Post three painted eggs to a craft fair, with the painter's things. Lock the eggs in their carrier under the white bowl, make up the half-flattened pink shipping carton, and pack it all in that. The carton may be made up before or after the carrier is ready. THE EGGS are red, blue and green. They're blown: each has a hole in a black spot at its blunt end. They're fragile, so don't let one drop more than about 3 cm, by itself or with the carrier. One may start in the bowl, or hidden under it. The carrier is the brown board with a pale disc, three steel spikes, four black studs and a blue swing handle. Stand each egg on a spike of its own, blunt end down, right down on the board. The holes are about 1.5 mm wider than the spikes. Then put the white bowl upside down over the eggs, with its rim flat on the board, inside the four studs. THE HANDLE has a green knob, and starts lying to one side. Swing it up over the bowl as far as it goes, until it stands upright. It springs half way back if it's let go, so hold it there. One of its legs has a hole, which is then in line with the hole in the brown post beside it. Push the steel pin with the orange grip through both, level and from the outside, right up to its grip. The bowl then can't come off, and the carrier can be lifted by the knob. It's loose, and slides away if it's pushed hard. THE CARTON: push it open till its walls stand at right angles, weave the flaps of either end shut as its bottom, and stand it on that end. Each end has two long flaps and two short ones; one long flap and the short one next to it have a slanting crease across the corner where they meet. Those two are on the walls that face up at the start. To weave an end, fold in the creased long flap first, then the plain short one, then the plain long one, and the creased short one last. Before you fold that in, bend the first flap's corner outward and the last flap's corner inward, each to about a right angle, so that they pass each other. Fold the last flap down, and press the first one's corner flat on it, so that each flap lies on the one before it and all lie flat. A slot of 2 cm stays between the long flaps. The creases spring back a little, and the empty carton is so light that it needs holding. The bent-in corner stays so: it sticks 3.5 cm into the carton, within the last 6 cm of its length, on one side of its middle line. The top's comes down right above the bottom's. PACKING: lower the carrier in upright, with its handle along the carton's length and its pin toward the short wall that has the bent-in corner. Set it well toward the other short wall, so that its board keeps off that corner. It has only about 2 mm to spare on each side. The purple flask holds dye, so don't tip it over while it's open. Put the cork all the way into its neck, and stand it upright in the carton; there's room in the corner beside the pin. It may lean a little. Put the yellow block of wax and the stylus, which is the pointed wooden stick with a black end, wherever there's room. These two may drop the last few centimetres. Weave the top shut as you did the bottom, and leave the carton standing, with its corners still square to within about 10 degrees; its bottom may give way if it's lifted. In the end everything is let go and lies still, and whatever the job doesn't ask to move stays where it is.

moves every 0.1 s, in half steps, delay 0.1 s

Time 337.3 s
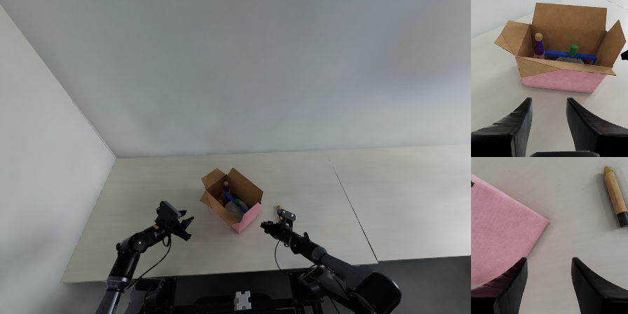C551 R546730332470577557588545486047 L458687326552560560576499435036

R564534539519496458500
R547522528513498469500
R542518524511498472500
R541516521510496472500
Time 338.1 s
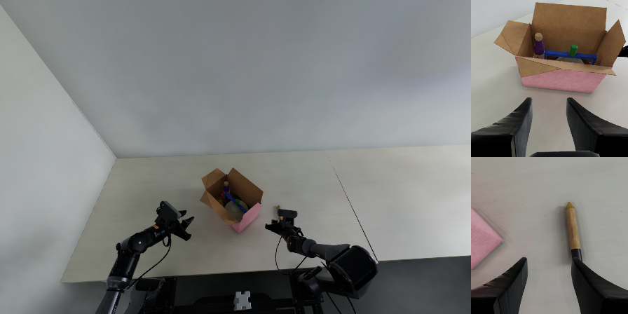C551 R559736339491575565598516494047 L458687326552560560576499435036

R527508509502500484500
R527508509502500484500
R525508508502500484500
R525508508502502486500
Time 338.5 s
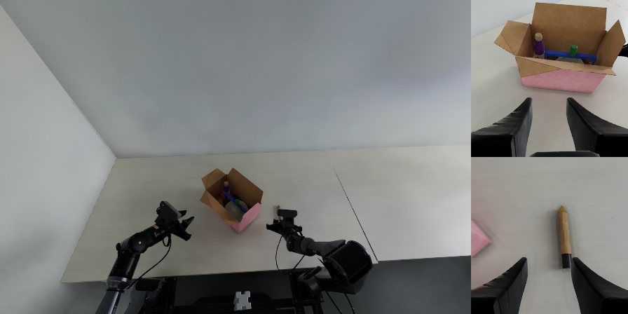C551 R562737341496575566599509496047 L458687326552560560576499435036

R523506507504502486500
R517504505502502490500
R514502504502502494500
R508502501
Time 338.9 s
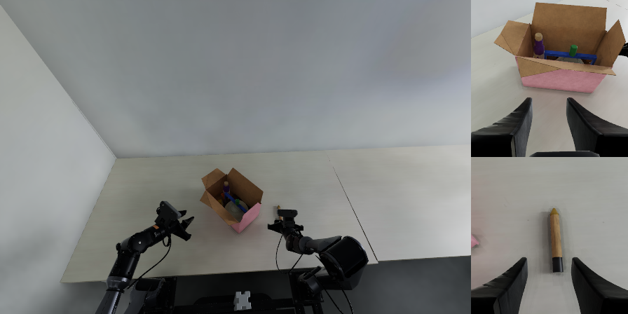C551 R565738342500574567600503496047 L458687326552560560576499435036

R506502500
R506502500
R506502500
R504502500
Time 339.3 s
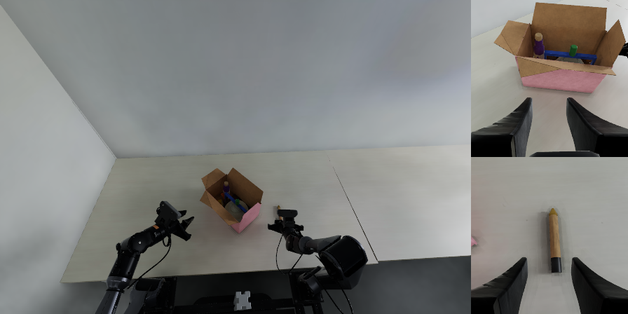C551 R565738342501574567600503496047 L458687326552560560576499435036

R506500502
R506500502
R504500502
R504500502
R504500502
R506500502
R506500502
R504500502
R504500502
R504500502
R504500502
R504500502
R504500502
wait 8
R504514512500500500491
R504524521500500500491
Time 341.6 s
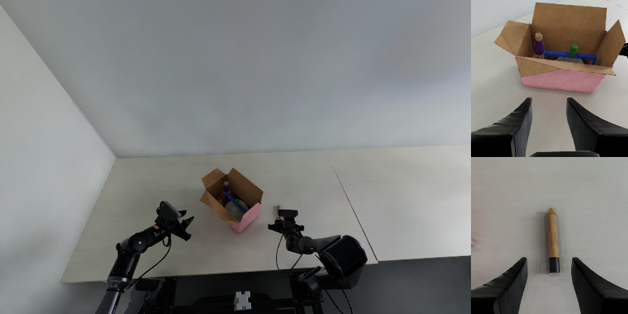C551 R566739342502574567600501495043 L458687326552560560576499435036

R501526529501500503493
R496514524
R494508526
R493508523
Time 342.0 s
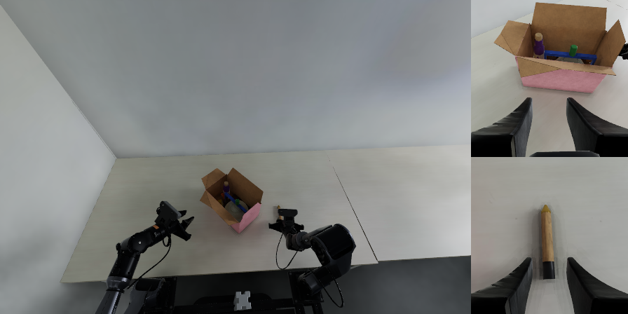C551 R568743344503575566600501495036 L458687326552560560576499435036

R493510523
R493508521
R493508521
R493508521
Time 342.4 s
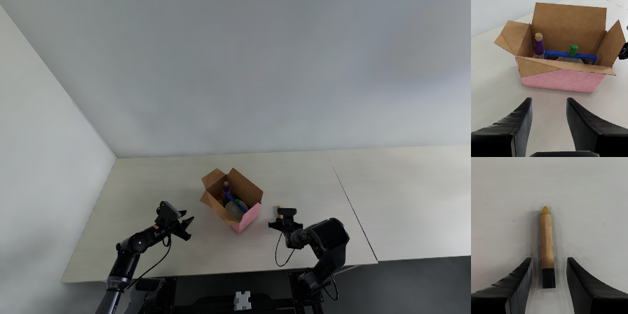C551 R568746346503575566600501495036 L458687326552560560576499435036

R494508519
R494502515
R493498512
R492496510
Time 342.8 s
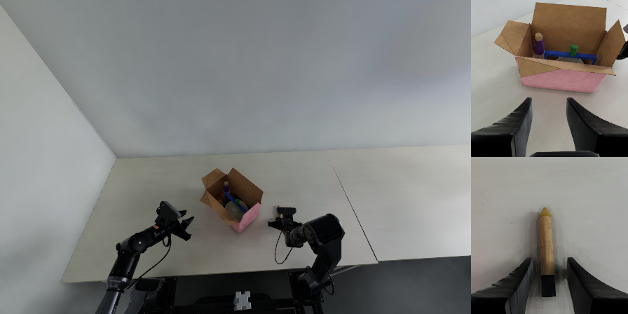C551 R568747348503575566600501495036 L458687326552560560576499435036

R492496508
R492496508
R492496508
R492496508
R492496508
R493496506
R496498505
hold
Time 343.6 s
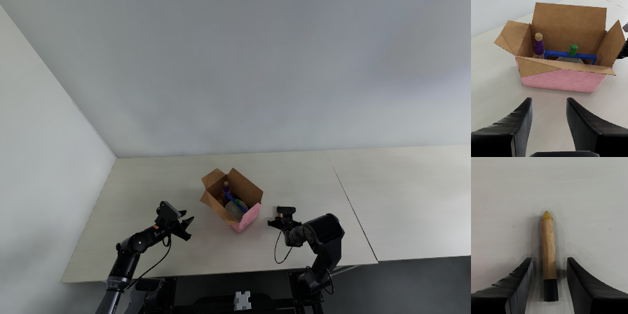C551 R567747349502574567600502495036 L458687326552560560576499435036

hold
hold
R500500500500500500495
R500498500500500500495
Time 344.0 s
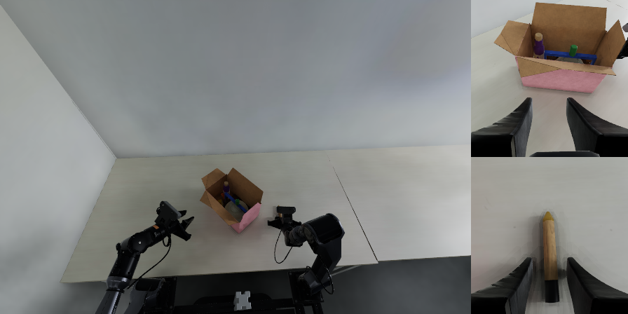C551 R567747349502574567600502495035 L458687326552560560576499435036

R500500500500500500490
R500500500500500500490
R500500500500500500490
R500500500500500500490
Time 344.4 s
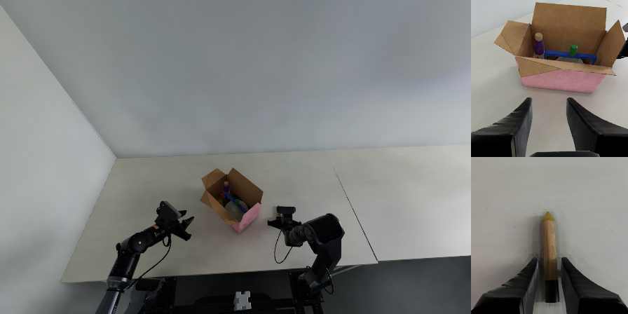C551 R567747349502574567600502495021 L458687326552560560576499435036

R500500500500500500490
R500500500500500500492
R500500500500500500493
R500500500500500500495
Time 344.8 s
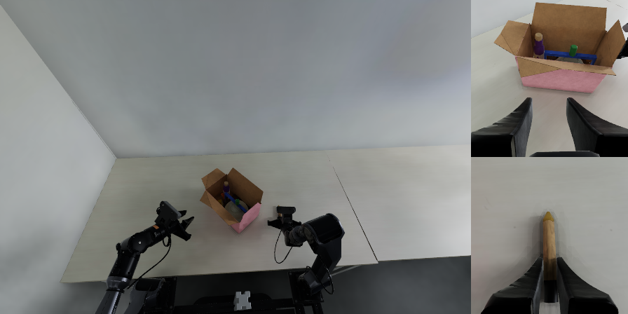C551 R567747349502574567600502495014 L458687326552560560576499435036

R500500500500500500495
R500500500500500500505
hold
hold
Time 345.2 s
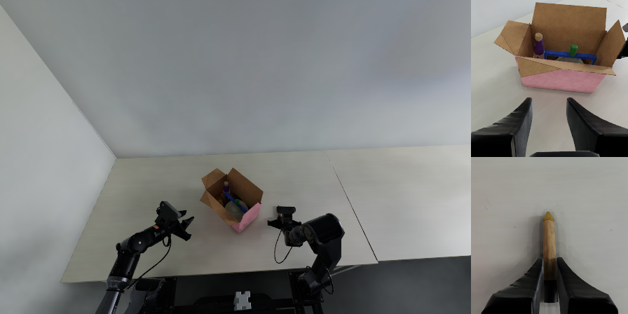C551 R567747349502574567600502495014 L458687326552560560576499435036

hold
R494456510506498502500
R489414521509498504500
R475390544520496508500
R467390558525496513500
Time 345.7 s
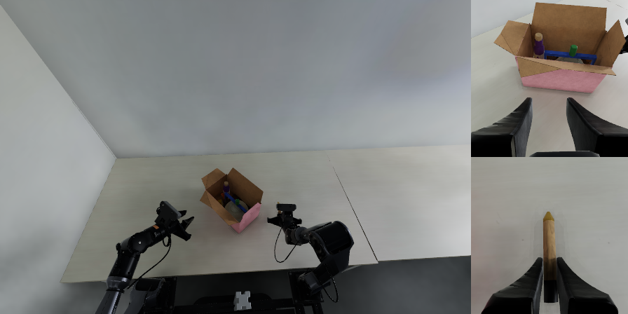C551 R565738352500571571600504496014 L458687326552560560576499435036

R459392563530496517500
R456388564532494517500
R454384559532492517500
R450382553532490517500
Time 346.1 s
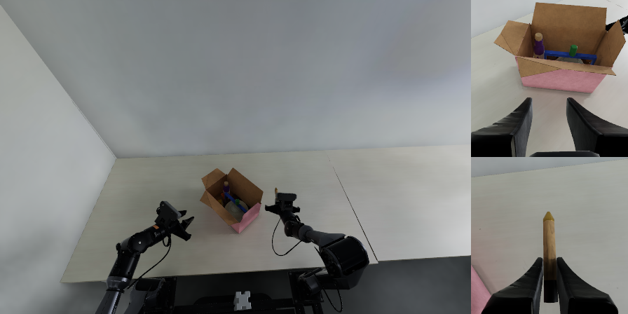C551 R558718365492555583599514500014 L458687326552560560576499435036

R449378544530488517500
R450374538528486516500
R447370530527484513500
R446370525526484511500
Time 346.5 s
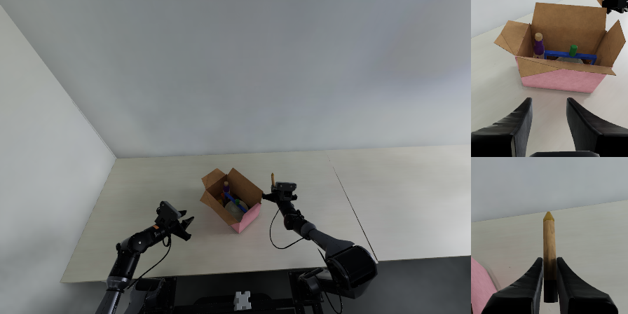C551 R552700372484541590597522508014 L458687326552560560576499435036

R443370518523482507500
R442370510521480507500
R436372502519476501500
R431374495516474498500
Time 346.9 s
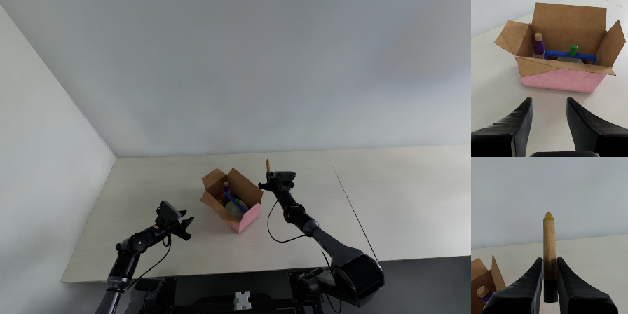C551 R543679377474527593595525519014 L458687326552560560576499435036

R420386484510468491500
R412398477505464483500
R413432470497462475500
R417458466492462473500
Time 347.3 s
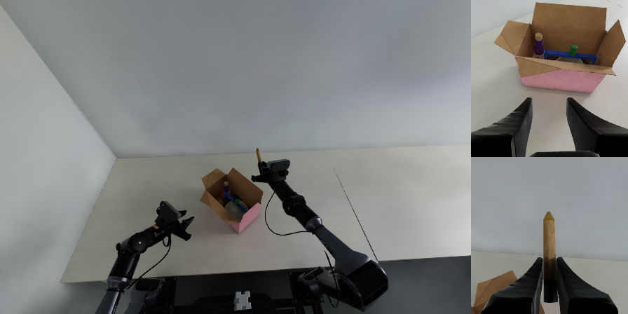C551 R530660376460523589591521536014 L458687326552560560576499435036

R423490462488464471500
R424510460485462468500
R429530458479464467500
R434540455478464465500
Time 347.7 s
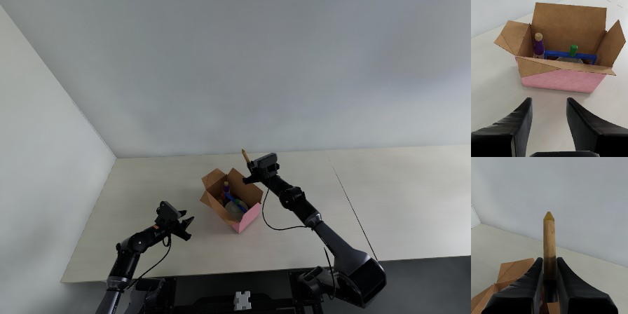C551 R517658371447535578584509553014 L458687326552560560576499435036

R445548456478468465500
R454554455479468463500
R463560454477470462500
R470562453477472462500
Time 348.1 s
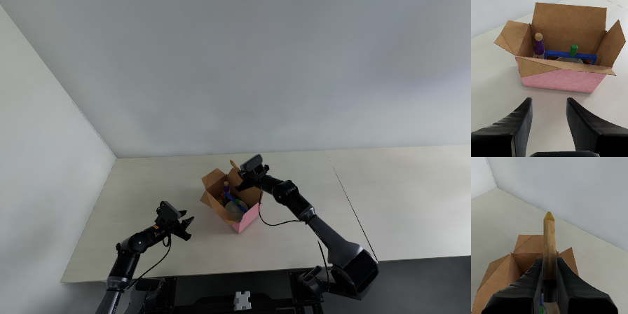C551 R507666365443553563575503566014 L458687326552560560576498435036

R477564451477472462500
R483564452477472460500
R490564450476472460500
R495564450476474460500
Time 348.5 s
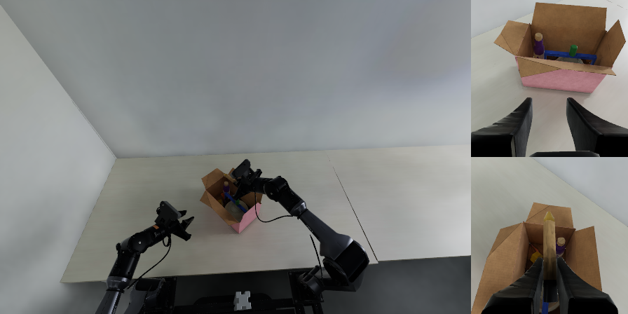C551 R503678357449574544564497577014 L458687326552560560576498435036

R500566448475476461500
R504568450473476461500
R505576461473482465500
R505582472473488467500
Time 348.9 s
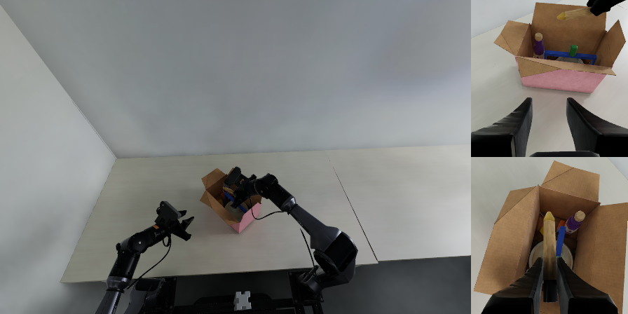C551 R503688351460587530555497584014 L458687326552560560576498435036

R506580481477492473500
R504580484481494479500
R504582486483496484500
R503580488484498487500
